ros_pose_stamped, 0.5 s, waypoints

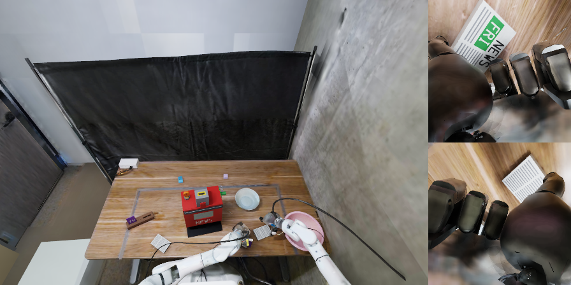R 424 -380 68, -3 -3 -100, -95 -31 4, 85, tips -8 -110 247, -8 -211 247, 13 -140 144, 30 -147 140, 45 -146 122. L 386 -209 19, 5 14 -99, 90 -44 -2, 85, tips -52 111 240, -53 210 241, -17 145 148, 0 151 137, 18 158 128. Camera -85 -9 1340, 71 -4 -71, -5 -100 1
right_pose: {position: {x: 0.4237, y: -0.3804, z: 0.0684}, orientation: {x: 0.809, y: -0.588, z: -0.004, w: 0.023}}
right_gripper: {position: 0.0847}
right_thumb: {thumb_x: -0.0079, thumb_y: -0.1101, thumb_z: 0.2468}
right_index: {index_x: -0.0078, index_y: -0.2107, index_z: 0.2473}
right_middle: {middle_x: 0.0128, middle_y: -0.1397, middle_z: 0.1441}
right_ring: {ring_x: 0.0296, ring_y: -0.1470, ring_z: 0.1396}
right_little: {little_x: 0.0451, little_y: -0.1461, little_z: 0.1223}
left_pose: {position: {x: 0.3859, y: -0.2086, z: 0.0188}, orientation: {x: -0.847, y: -0.526, z: -0.058, w: 0.046}}
left_gripper: {position: 0.0849}
left_thumb: {thumb_x: -0.0518, thumb_y: 0.1109, thumb_z: 0.2403}
left_index: {index_x: -0.0533, index_y: 0.2096, index_z: 0.2411}
left_middle: {middle_x: -0.0167, middle_y: 0.1448, middle_z: 0.1484}
left_ring: {ring_x: -0.0001, ring_y: 0.1512, ring_z: 0.1375}
left_little: {little_x: 0.0182, little_y: 0.1581, little_z: 0.1278}

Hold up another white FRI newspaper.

right_pose: {position: {x: 0.4235, y: -0.3779, z: 0.0137}, orientation: {x: 0.808, y: -0.588, z: -0.009, w: 0.021}}
right_gripper: {position: 0.0872}
right_thumb: {thumb_x: -0.0079, thumb_y: -0.1102, thumb_z: 0.2468}
right_index: {index_x: -0.0077, index_y: -0.2105, index_z: 0.2473}
left_pose: {position: {x: 0.3816, y: -0.1880, z: 0.0778}, orientation: {x: -0.847, y: -0.527, z: -0.056, w: 0.045}}
left_gripper: {position: 0.0878}
left_thumb: {thumb_x: -0.0518, thumb_y: 0.1110, thumb_z: 0.2403}
